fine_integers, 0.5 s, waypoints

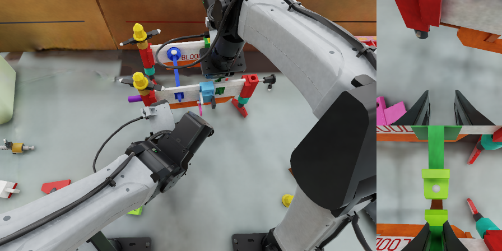R 430 -82 144, 27 2 -96, 10 -99 1, 10. L 293 57 76, 69 13 -71, 30 -94 13, 28. Camera 80 6 553, 43 -1 -90, -3 -100 0
42979,-8199,14362,-31027,-1575,-4326,978,29322,5695,7625,-28592,-5213,-11917,2813

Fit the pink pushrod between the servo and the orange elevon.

42974,-8191,14356,-31025,-1563,-4324,0,25210,11350,5216,-29911,-8322,-7157,2920
